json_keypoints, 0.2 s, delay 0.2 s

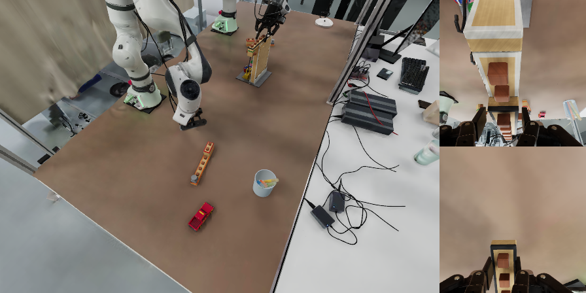R 347 -596 90, -37 27 -89, -64 -76 4, 31. L 486 -18 277, -5 -72 -69, 100 -9 2, 49. Camera 850 -1135 850, -29 50 -82, 87 49 -1
{"right": {"points": [392.0, -628.8, 196.2, 363.5, -576.3, 89.0, 330.5, -615.5, 90.8]}, "left": {"points": [492.3, 68.7, 359.7, 520.2, -21.0, 277.3, 451.3, -14.7, 276.2]}}

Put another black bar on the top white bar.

{"right": {"points": [400.0, -588.1, 252.3, 368.6, -544.7, 144.4, 354.0, -558.7, 145.0]}, "left": {"points": [495.1, 76.3, 372.6, 522.7, -13.9, 290.9, 454.5, -7.6, 289.7]}}
